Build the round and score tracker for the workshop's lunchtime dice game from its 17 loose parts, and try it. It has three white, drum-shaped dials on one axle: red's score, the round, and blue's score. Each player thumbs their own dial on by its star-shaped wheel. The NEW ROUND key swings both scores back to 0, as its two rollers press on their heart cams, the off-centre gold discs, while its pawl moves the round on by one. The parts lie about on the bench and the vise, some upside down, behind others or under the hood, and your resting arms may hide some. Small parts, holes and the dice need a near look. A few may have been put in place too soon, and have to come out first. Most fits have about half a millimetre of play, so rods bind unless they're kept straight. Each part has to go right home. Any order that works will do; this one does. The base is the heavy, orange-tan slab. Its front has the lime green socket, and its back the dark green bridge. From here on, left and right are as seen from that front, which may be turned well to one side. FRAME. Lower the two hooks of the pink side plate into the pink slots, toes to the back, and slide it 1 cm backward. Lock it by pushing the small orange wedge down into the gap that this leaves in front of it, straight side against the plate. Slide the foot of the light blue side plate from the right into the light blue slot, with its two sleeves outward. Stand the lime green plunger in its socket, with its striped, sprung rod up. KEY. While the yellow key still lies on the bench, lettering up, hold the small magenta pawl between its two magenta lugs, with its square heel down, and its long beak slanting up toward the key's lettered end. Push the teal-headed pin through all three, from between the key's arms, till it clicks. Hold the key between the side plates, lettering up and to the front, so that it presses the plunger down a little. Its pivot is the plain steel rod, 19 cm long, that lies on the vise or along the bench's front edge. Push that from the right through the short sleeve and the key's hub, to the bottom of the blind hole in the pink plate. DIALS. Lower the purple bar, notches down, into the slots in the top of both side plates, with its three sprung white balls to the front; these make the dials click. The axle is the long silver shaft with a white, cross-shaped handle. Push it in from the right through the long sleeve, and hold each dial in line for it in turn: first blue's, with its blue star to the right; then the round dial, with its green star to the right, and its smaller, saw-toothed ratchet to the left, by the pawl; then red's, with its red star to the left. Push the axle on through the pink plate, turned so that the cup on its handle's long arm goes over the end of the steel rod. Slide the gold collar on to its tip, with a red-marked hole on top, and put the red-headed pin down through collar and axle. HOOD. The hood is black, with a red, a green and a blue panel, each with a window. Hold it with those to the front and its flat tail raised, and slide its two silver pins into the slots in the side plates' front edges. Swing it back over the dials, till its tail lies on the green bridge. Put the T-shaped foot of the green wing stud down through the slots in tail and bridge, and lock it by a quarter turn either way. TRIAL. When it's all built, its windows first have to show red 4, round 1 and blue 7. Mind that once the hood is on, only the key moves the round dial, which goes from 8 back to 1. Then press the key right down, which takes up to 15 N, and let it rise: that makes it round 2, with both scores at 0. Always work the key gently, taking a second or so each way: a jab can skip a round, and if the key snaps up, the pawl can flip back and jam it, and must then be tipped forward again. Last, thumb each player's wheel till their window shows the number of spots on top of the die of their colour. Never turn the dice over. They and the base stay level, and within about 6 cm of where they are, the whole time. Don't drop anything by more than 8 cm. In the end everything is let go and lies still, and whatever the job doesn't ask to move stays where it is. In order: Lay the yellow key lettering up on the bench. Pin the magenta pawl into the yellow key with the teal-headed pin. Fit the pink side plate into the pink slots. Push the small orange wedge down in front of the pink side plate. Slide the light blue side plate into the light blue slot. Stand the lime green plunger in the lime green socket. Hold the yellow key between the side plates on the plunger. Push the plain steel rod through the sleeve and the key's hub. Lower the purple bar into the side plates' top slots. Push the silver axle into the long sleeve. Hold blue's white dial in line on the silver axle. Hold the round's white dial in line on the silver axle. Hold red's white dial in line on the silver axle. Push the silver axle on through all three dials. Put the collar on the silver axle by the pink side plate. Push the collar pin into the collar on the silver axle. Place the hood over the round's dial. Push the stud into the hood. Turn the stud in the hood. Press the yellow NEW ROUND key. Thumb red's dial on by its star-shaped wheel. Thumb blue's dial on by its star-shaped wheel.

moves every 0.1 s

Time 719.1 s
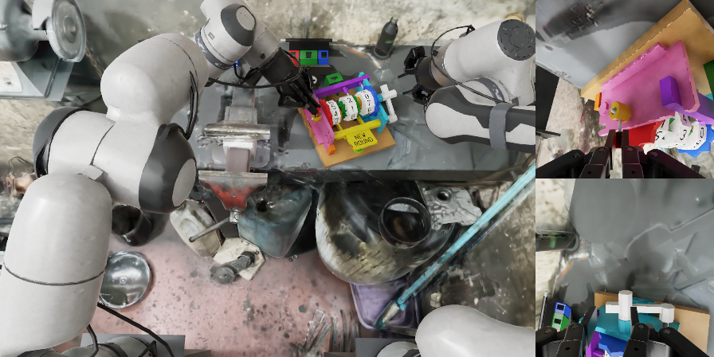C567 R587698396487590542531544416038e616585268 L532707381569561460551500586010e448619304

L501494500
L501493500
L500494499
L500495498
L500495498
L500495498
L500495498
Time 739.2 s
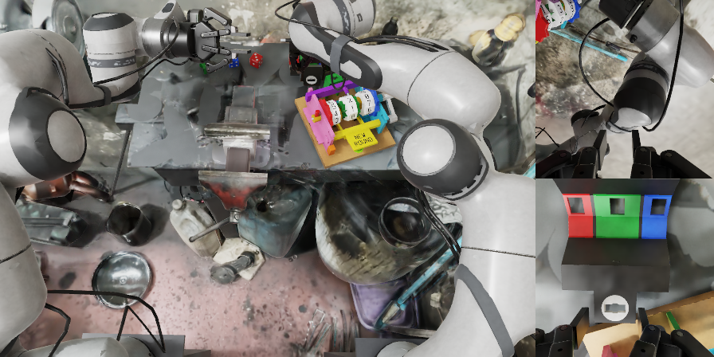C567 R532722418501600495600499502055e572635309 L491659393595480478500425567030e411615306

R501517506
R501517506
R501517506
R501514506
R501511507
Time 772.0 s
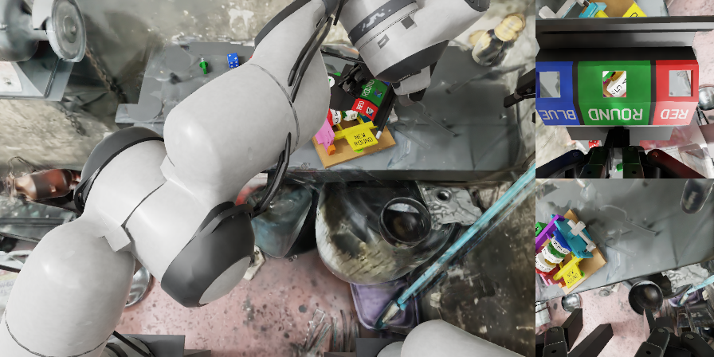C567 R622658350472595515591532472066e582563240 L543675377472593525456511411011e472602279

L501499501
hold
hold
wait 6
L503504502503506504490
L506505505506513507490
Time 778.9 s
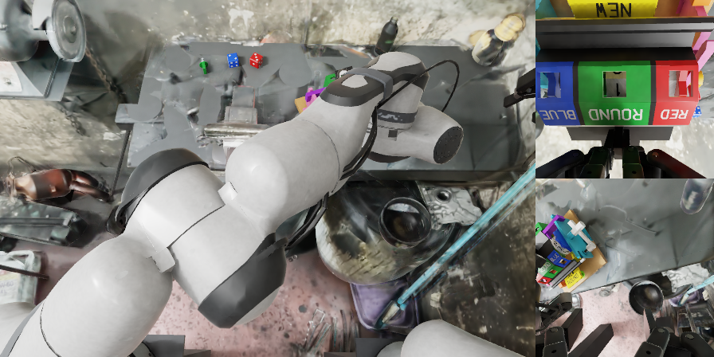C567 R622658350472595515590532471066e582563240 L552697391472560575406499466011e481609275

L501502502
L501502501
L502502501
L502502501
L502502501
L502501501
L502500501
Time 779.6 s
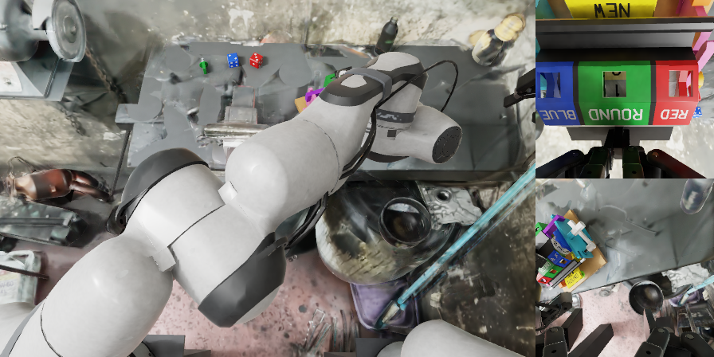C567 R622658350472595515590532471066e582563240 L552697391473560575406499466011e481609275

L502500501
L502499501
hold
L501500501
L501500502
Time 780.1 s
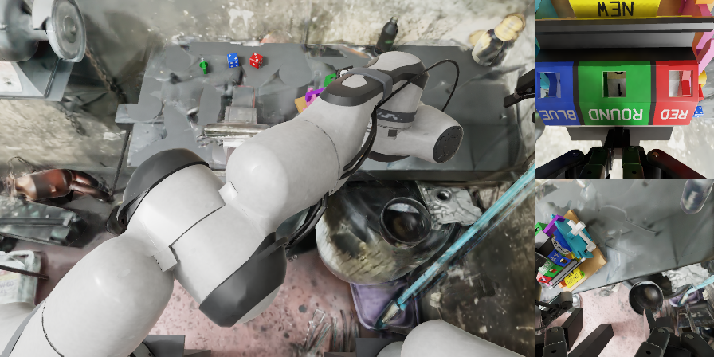C567 R622658350472595515590532471066e582563240 L553697391473560575406499467011e481610276

hold
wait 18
L498500499
L497500500
L497500500
L497500500
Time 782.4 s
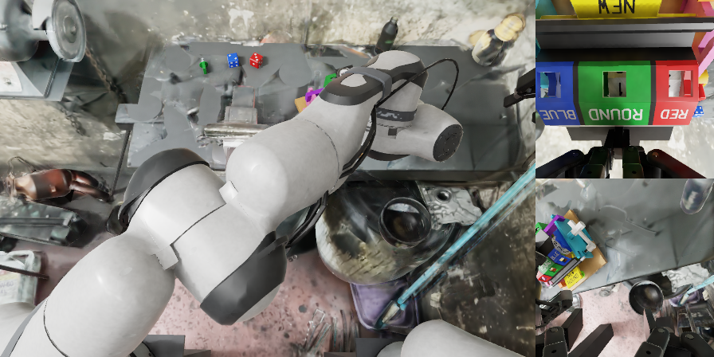C567 R622658350472595515590532471066e582563240 L553697392473560575406499466011e482610276

L498500499
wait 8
L499499500
L499499502
L499499503
L498499504
L498499506
L498499506
L498499508
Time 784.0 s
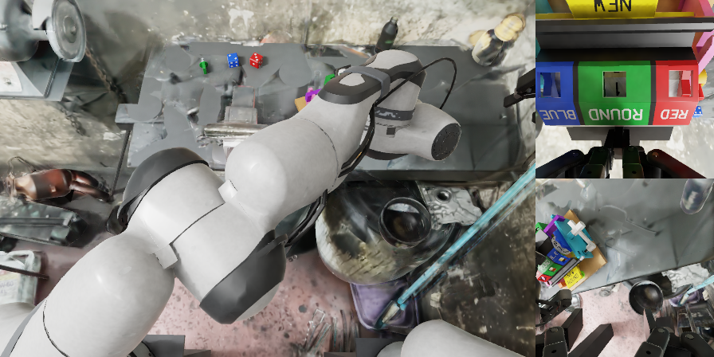C567 R622658350472595515590532471066e582563240 L552698392472560575406499466011e481610276

L497499510
L497499511
L498500512
L499500513
L500500514
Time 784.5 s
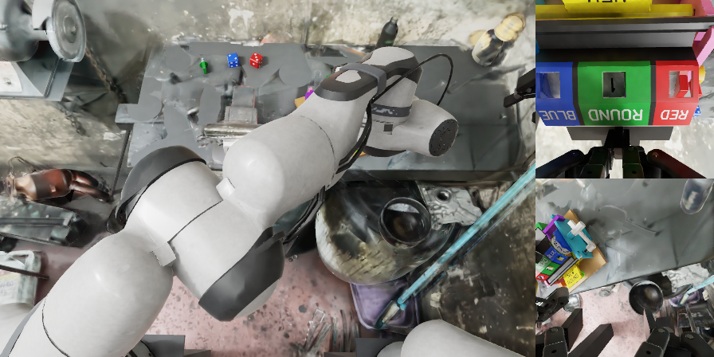C567 R622658350472595515590532471066e582563240 L550698394471561574406498465011e481610277

L500500516
L500500518
L501499517
L502499516
L502499516
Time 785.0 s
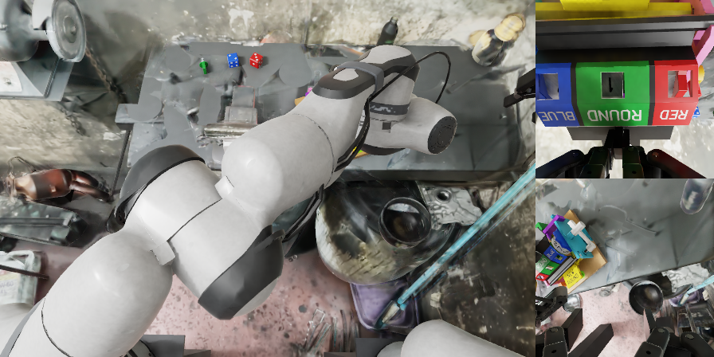C567 R622658350472595515590532471066e582563240 L549698394471562573406498465011e480610277

L503498516
L503498516
L503498515
L500500500500500500490
L500500500
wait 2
L503498500
L506497499501501500490
L508495499502501500490
L511494499503502500490
L511494499503502500490
L511494499503502500490
L511494499503502500490
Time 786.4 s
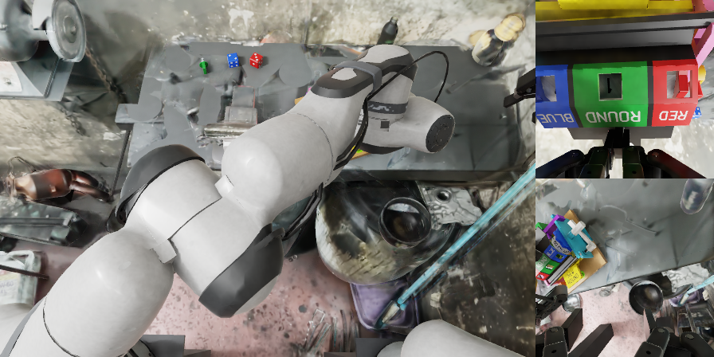C567 R622658350472595515590532471066e582563240 L549699395472562573406498465011e481611278

L510494499503501500490
L508495500
L505497501
hold
hold
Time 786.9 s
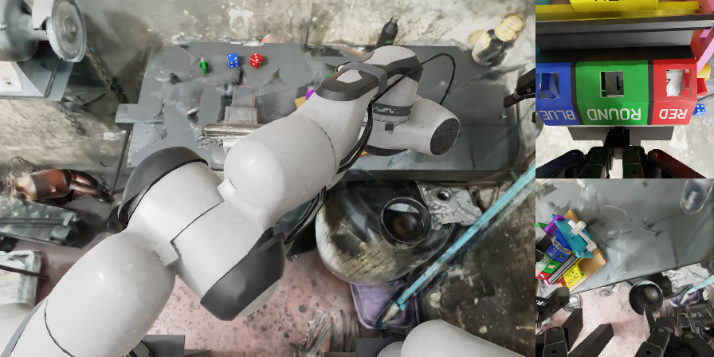C567 R622658350472595515590532471066e582563240 L552697394473561575406498467011e481611277

L499500502
L499500502
hold
hold
L498500502
L498500503
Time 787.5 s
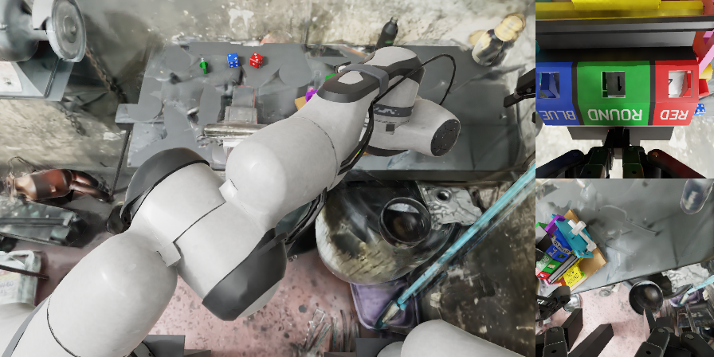C567 R622658350472595515590532471066e582563240 L552697395472560575406499466011e482612277

L497500504
L497499505
L496499506
L497499506
L497500504
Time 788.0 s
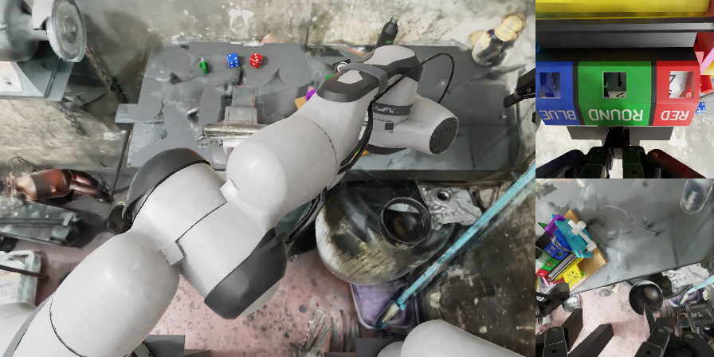C567 R622658350472595515590532471066e582563240 L551697397472559576406499466011e482613277

L497501504
L497501504
L497501504
L497501503
L497501503
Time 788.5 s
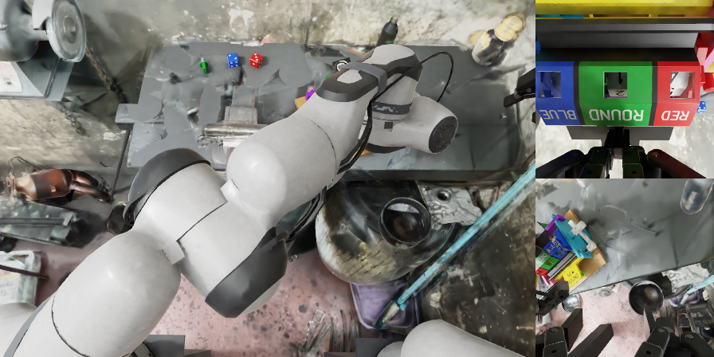C567 R622658350472595515590532471066e582563240 L551697398472559576406499465011e482614278

L497501502
L497501502
L497501502
L497501502
L497501502
L497501502
L497501502
L498500502
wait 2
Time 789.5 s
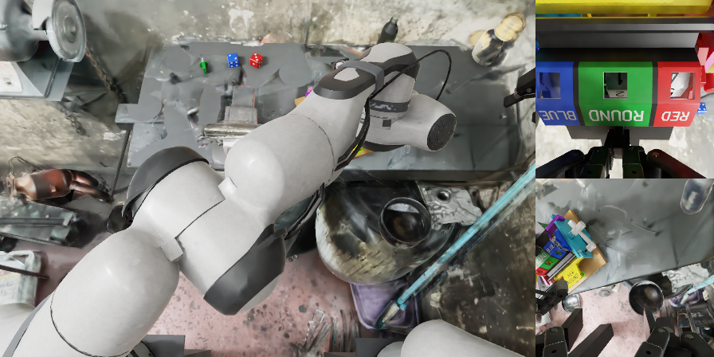C567 R622658350472595515590532471066e582563240 L551697398472560575406499466011e481614279

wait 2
L498502502497501499490
L498504504496501498490
L497505504495501498490
L497505504494501497490
L498506504493500497490
L498506504492500497490
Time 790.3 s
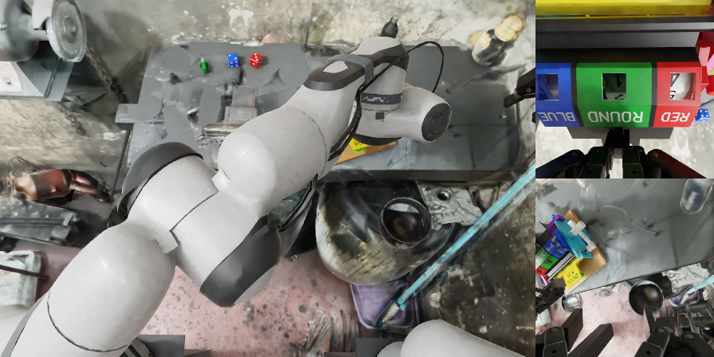C567 R622658350472595515590532471066e582563240 L550699399474565572406500467011e479614281

L498507504491500497490
L498507504491500497490
L499507504491500497490
L499507504491500497490
L499507504491500497490
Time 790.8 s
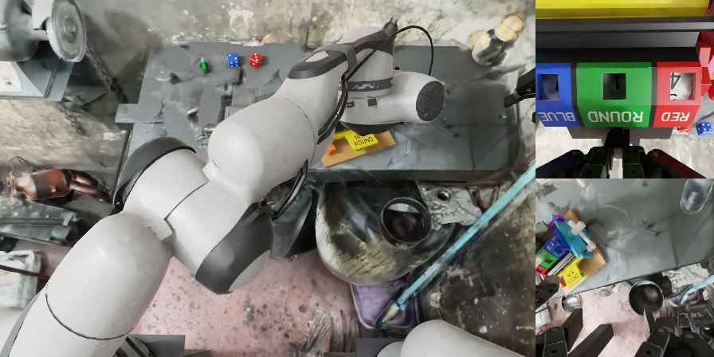C567 R622658350472595515590532471066e582563240 L549702400477573564406500467011e477616284

L499507504492500497490
L499507504492500497490
L499507504492500497490
L499507504491500497490
L499508504491500497490
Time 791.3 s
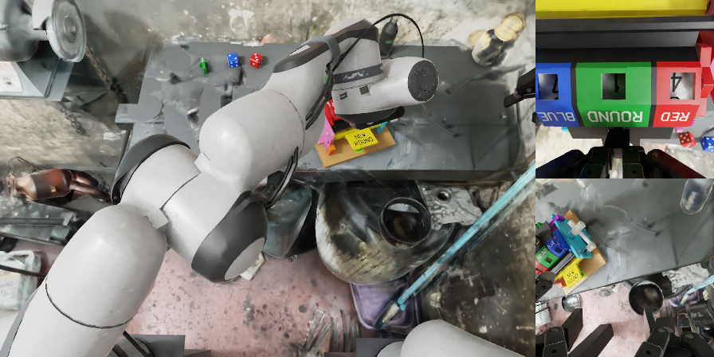C567 R622658350472595515590532471066e582563240 L549705401481580557405500467011e475618287

L499508504491499497490
L499507503492499498490
L499506503493499498490
L499505503493499499490
L499505503494499499490
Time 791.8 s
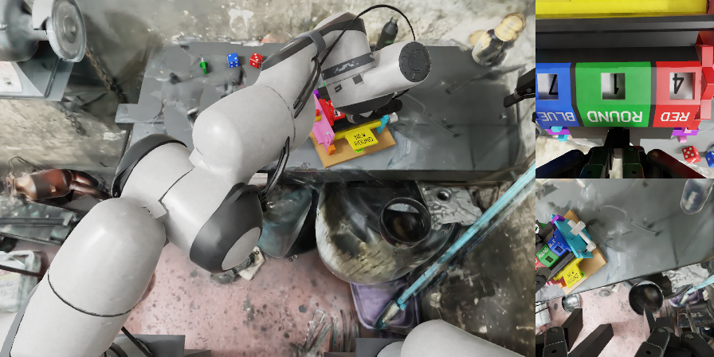C567 R622658350472595515590532471066e582563240 L549708402484586549405500468011e474621290

L499503502495499499490
L499503502497499500490
L499503502
L499503501
L499503501
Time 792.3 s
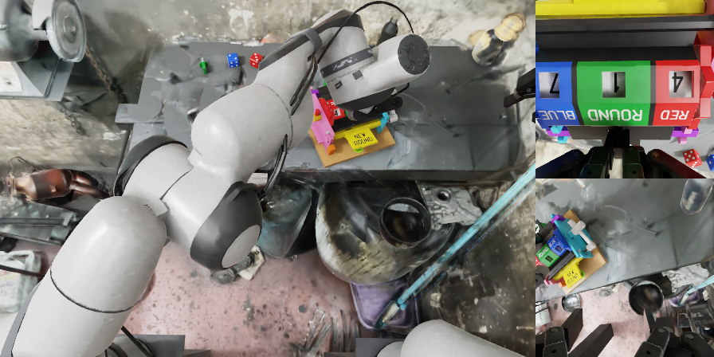C567 R622658350472595515590532471066e582563240 L549708402484587547405500468011e473623291

L499503501
L499502501
L499502501
L499501500
L500500499500500500490
L500500499500500500518
L500500499500500500518
L500500499500500500518
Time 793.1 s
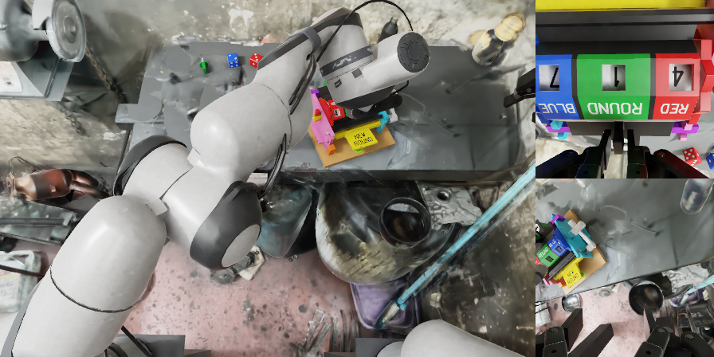C567 R622658350472595515590532471066e582563240 L548707403484587547405500467025e473623291

L501502496500500500508
L504506491
L506506490
L505506491
L503504494
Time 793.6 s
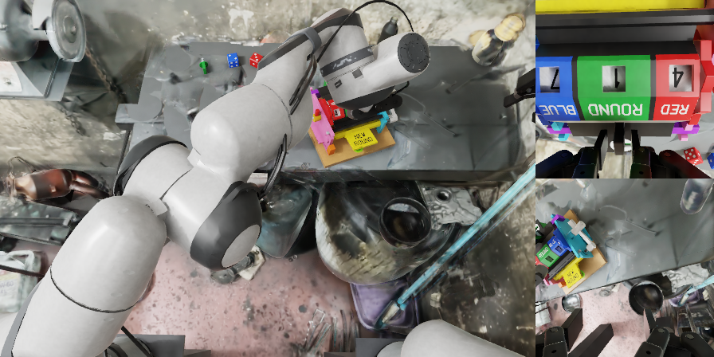C567 R622658350472595515590532471066e582563240 L549708402484587547405500469029e473623291

L500502497
hold
L498499500
L499497499
L500495497
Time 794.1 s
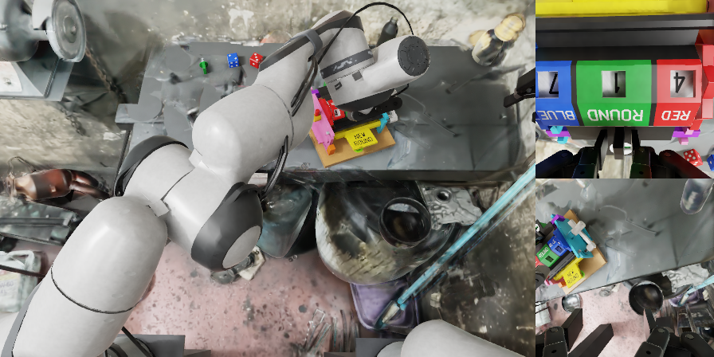C567 R622658350472595515590532471066e582563240 L549709402484587547405500468029e474623290

L502485491
L504475486
L505457482
L504442479
L500454482
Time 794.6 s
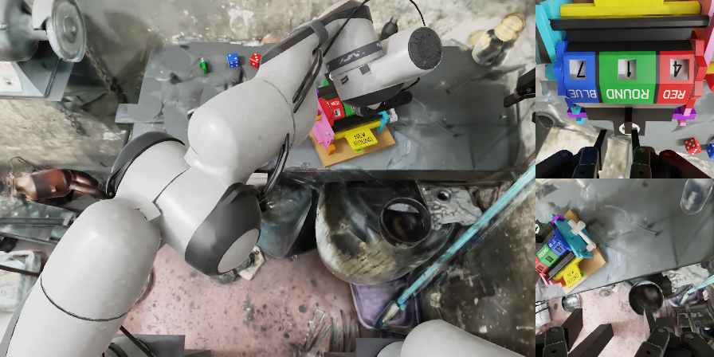C567 R622658350472595515590532471066e582563240 L552697400486586549405503468029e473617288

L495471484497499502500
L494489486496499502500
L494502489496500502500
L495505490496500502500
L496503492496500502500
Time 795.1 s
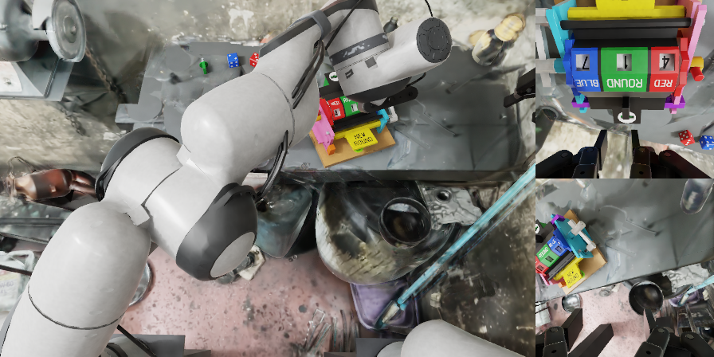C567 R622658350472595515590532471066e582563240 L551693398485586549405502468029e472612287

L497499494497499501500
L498497496
L499496498
L500498500
hold
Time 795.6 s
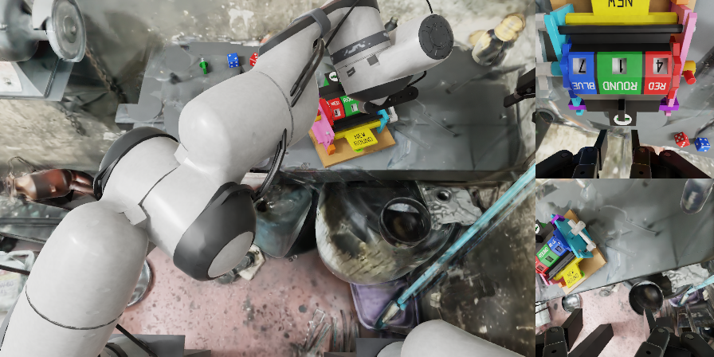C567 R622658350472595515590532471066e582563240 L551692396484587547406500467029e472611287

hold
hold
hold
L494501503501494496500
L486501505502487492500
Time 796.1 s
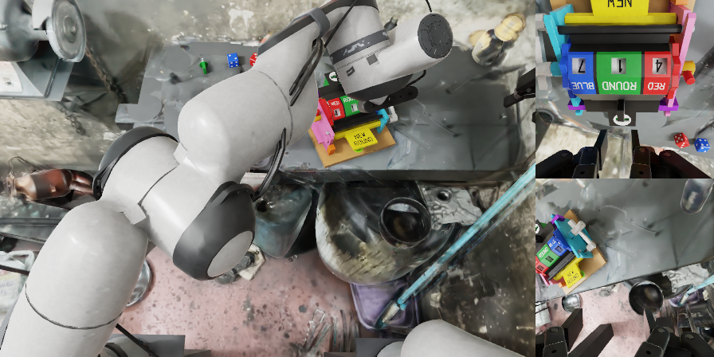C567 R622658350472595515590532471066e582563240 L550692396484587546406501465029e472611287

L479501507504481488500
L476500508505478485500
L474499508506476484500
L473498508506476484500
L472498508507476484500
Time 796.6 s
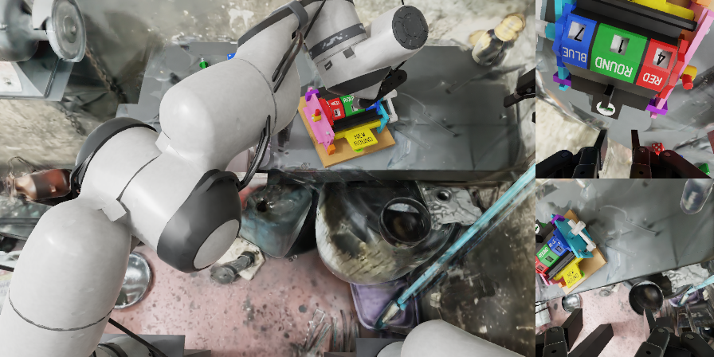C567 R622658350472595515590532471066e582563240 L541693400485588545420516442029e467606288

L472498508507476484500
L471498507507476483500
L470498507506476483500
L469499507506476483500
L469499507506476483500
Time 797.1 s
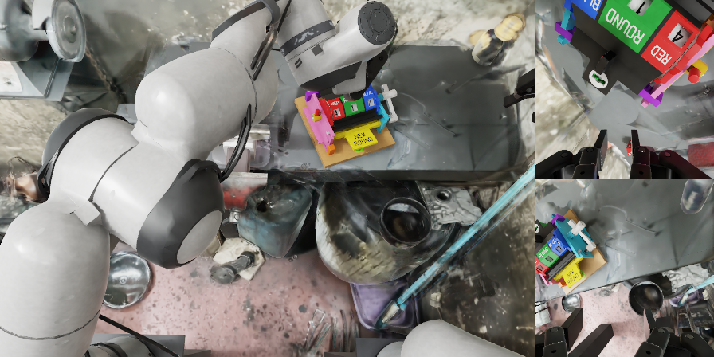C567 R622658350472595515590532471066e582563240 L530693403488588546445532423029e462600287

L469499508507476483500
L470499508507476483500
L470499508506476483500
L470499508506476483500
L470499508506476483500
